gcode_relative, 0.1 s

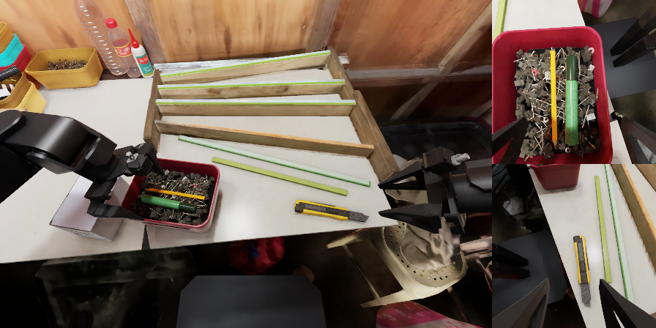R 368 -228 169, 20 68 -70, 96 -29 -1, 53. L 401 221 123, -11 -49 -87, -98 21 1, 99. Base. Camera 219 25 535, 52 0 -85, 0 -100 0

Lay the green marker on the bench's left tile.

T1 G91 G1 X0.0 Y0.0 Z0.0 A0.0 B0.0 C0.0 S53.7
T2 G91 G1 X0.0 Y0.0 Z0.0 A0.0 B0.0 C0.0 S97.0
